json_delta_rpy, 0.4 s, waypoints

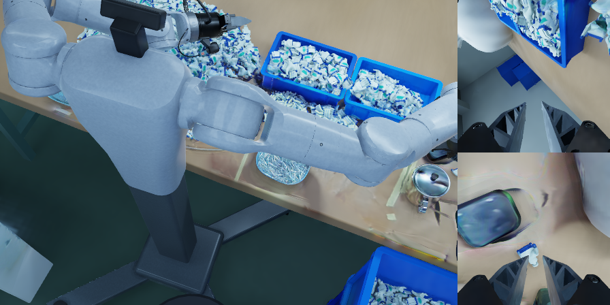R 305 -739 54, 6 -40 -92, 24 -89 40, 16. L 459 -84 186, 63 -74 -24, 30 51 -81, 18. Camera -440 -345 1225, 43 15 -89, 33 -95 0

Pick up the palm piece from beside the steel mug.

{"right": {"position": {"x": 0.8, "y": -1.7, "z": -7.0}, "rotation": {"roll": 0.1, "pitch": 0.0, "yaw": 0.1}, "grip": 0.18}, "left": {"position": {"x": 0.0, "y": 0.6, "z": 0.0}, "rotation": {"roll": 0.2, "pitch": 0.2, "yaw": 0.0}, "grip": 0.23}}
